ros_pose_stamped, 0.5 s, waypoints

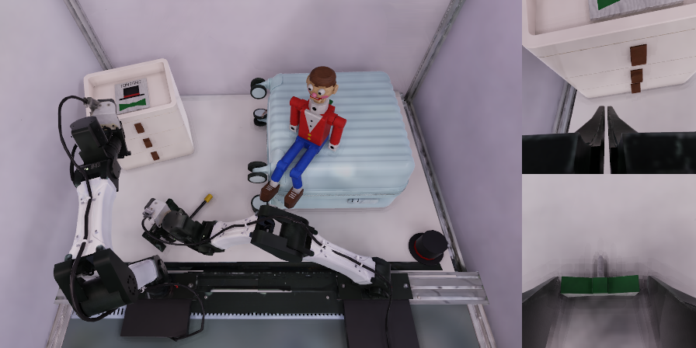R 187 345 22, 42 84 -34, 90 -44 0, 85. L 354 419 260, 88 23 -41, 19 -97 -14, 0. Camera -198 -24 971, 52 4 -85, 1 -100 -4
right_pose: {position: {x: 0.1872, y: 0.3448, z: 0.0223}, orientation: {x: -0.695, y: -0.433, z: -0.488, w: 0.303}}
right_gripper: {position: 0.0845}
left_pose: {position: {x: 0.3542, y: 0.4187, z: 0.2601}, orientation: {x: -0.838, y: -0.045, z: -0.532, w: 0.109}}
left_gripper: {position: 0.0000}

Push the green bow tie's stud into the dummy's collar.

right_pose: {position: {x: 0.1872, y: 0.3448, z: 0.0203}, orientation: {x: -0.695, y: -0.434, z: -0.485, w: 0.305}}
right_gripper: {position: 0.0812}
left_pose: {position: {x: 0.3532, y: 0.4193, z: 0.2593}, orientation: {x: -0.840, y: -0.042, z: -0.530, w: 0.111}}
